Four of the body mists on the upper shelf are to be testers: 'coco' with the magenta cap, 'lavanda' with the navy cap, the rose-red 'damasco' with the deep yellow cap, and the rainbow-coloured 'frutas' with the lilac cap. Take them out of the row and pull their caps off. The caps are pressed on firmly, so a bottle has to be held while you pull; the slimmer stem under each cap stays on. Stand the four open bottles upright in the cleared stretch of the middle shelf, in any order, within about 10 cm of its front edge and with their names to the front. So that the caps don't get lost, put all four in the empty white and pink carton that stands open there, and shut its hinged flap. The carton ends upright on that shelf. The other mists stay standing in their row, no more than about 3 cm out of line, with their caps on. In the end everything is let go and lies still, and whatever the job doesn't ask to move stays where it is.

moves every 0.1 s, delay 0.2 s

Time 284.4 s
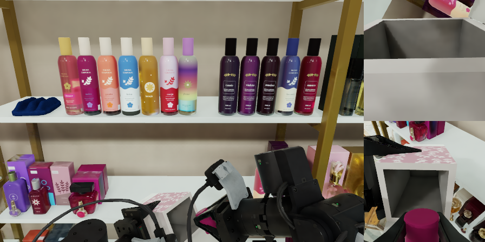C518 R512587349430547553561501579025 L495599362560501580536589472082

L500503500
L500503500
R490501503502504499490 L500503500
R479502506504507498490 L500503500
R472504515505507498490 L500502500
R475503527505509500490 L500502500
R481504533505509501490 L500502500
R483504531506507503490 L500502500
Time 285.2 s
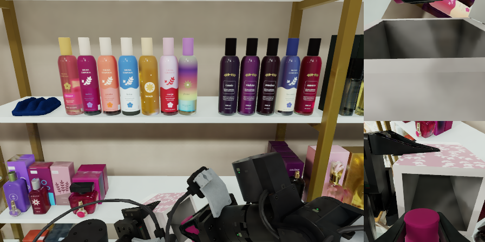C518 R505591349432551553561499579025 L495600362560501580536589472082

R485499525507504504490
R488499520506503505490
R492494514506502504490
R495491509505501504490
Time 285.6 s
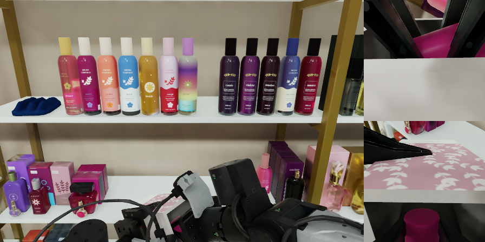C518 R500597356436552556565497576025 L495600362560501580536589471082

R497489506505501504514
R497490505504501503514
R498491505503501503512
R497492503503500503500
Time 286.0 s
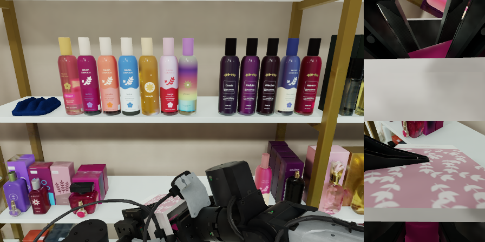C518 R499597358436550558566497575031 L495600362560502580535589471082

R497492503502500502500
R498494502
R508490492
R518484483
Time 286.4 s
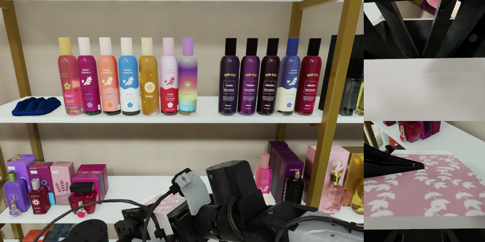C518 R498596359436548560567496574038 L495600362560502580535589471082

R527478474
R533476469
R535483468
R536488473497500497500
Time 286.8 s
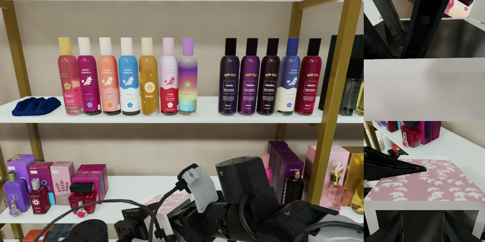C518 R502589354434544561567496574038 L495600362560502580535589471082

R536486478498501497500
R536480481499502498500
R533473491502503500500
R531470499504504500500
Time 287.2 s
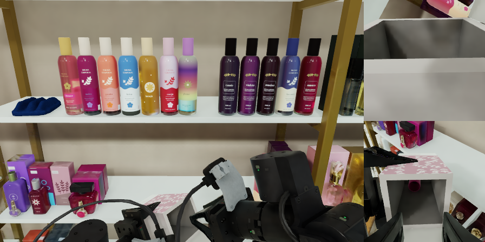C518 R513583348436543564569496572038 L495600362560502580535589471082

R529470507504506501500
R519481503503503500500
R517480506503503500500 L498499504498499497490
R520478509504504501500 L496499507496499494490
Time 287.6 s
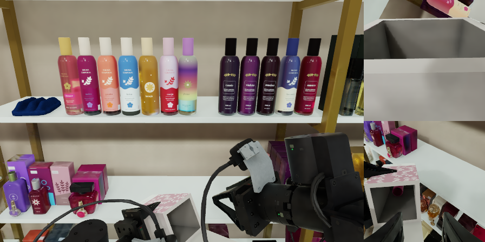C518 R523573350440537571575495566038 L495600362560502580535589471082

R525469514506506502500 L494499511494498492490
R518475509505504501500 L495497510495499493490
R516475509506504501500 L495493512495499490490
R518472511507505502500 L495492514493499488490
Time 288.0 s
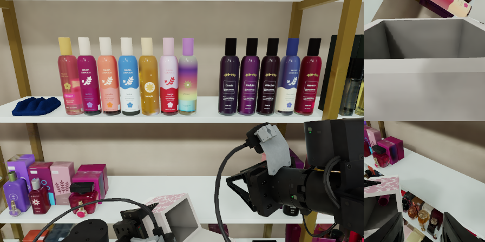C518 R530566355445533577580495560038 L493602364559504581539586468082

R525464516509507503500 L493494517491499485490
R518468511508505502500 L495494513493500488490
R517468511508505502500 L495494513493500487490
R519467512507505503500 L496493513493500486490
